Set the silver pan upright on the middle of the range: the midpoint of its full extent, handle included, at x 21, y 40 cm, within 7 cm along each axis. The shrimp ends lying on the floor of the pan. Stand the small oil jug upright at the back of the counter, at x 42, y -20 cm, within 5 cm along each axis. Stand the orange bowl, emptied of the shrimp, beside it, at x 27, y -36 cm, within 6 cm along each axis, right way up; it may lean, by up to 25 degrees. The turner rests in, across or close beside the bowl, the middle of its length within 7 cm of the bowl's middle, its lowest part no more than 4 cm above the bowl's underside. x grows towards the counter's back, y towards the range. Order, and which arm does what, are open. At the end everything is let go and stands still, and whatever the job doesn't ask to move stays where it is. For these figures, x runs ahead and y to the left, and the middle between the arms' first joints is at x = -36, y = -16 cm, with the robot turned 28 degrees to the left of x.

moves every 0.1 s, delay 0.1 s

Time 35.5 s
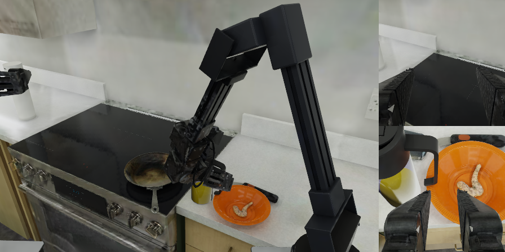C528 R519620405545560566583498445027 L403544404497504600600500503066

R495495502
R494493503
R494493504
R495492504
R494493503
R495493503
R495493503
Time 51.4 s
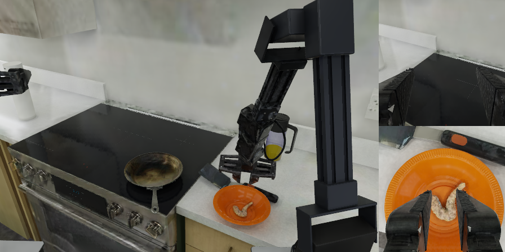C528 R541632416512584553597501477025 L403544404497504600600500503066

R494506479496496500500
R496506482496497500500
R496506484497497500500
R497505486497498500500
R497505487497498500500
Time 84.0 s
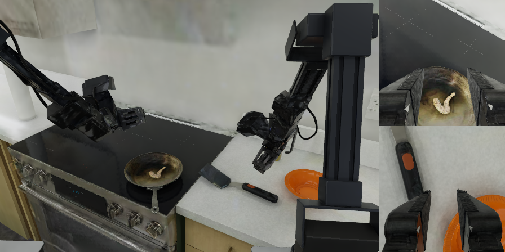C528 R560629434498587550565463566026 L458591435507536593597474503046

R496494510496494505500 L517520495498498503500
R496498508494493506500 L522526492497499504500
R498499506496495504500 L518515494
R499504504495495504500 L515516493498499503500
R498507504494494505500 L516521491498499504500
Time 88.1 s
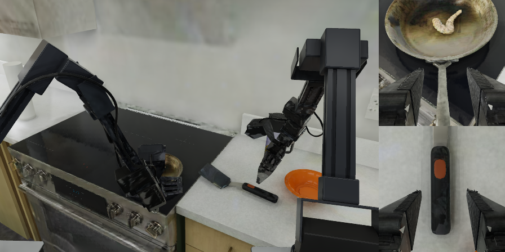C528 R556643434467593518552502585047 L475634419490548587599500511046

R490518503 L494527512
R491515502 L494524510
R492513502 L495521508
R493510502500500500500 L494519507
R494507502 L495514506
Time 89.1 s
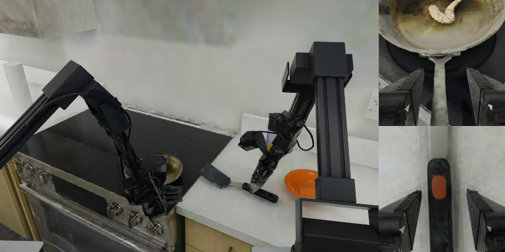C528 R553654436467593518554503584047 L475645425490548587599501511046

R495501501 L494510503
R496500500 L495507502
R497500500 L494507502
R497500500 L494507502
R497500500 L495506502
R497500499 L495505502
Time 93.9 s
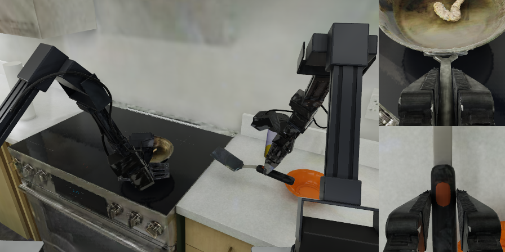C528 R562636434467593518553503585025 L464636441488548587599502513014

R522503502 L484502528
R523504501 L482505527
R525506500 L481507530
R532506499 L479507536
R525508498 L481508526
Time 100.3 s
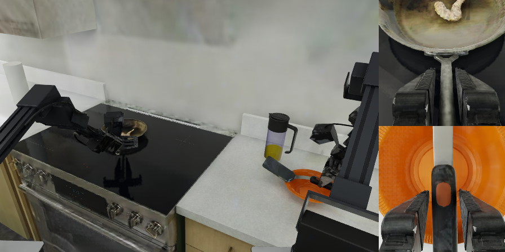C528 R605645432467592519553502585041 L431648499489548587599500513031

R501499500500500500514 L503500499500501500524
R500499500 L505500499500501500510
L505500499
L505500499
L502500499
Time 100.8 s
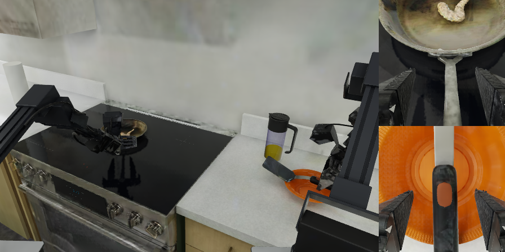C528 R605646432466592518553502585064 L431648500488548587599500513064

R501498501 L503500499
R503490500 L504486496
R504482499 L504472493
R507471498 L505449490
R510460499 L506434487
R513454497 L507431479
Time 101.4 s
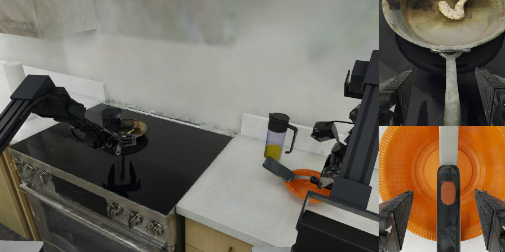C528 R604642431465592517551504586064 L431641495488550586599500513064

R513453495 L507436470
R512453495 L509440465
R512453495 L508443462
R510466497 L505461476
R507478499 L503479489
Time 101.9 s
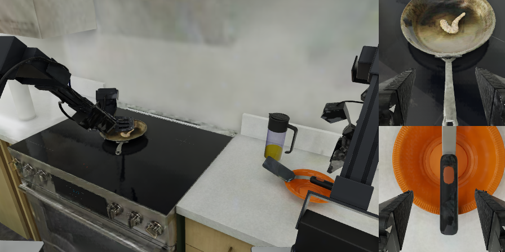C528 R608626429465592517551504586064 L434619482489549586599501512064

R506486502 L500491497
R505489503 L499493500
R505489503 L499492501
R505489503502502498500 L500491502
R504491502 L500492502
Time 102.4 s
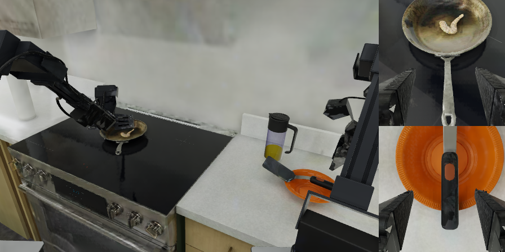C528 R608624429465592517552504585064 L434616480489549586599501513064

R503494501 L500495501
R502498500 L499498501
hold
hold
hold
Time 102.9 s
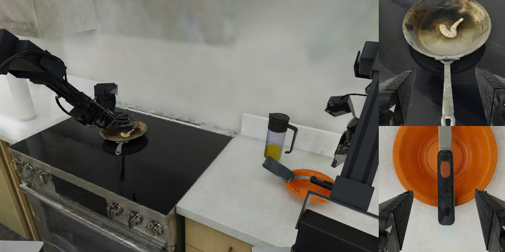C528 R609622429467592518553502585064 L434615480489548587599500513064

hold
hold
hold
hold
hold
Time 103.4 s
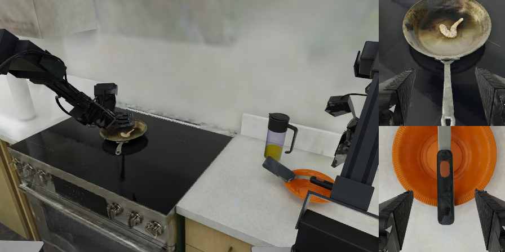C528 R610622430467593519553502585064 L434615480489548587599500513064

hold
hold
hold
hold
hold
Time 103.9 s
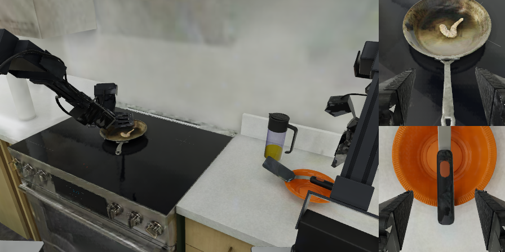C528 R610622430467593519553502585064 L434615480489548587599500513064

done
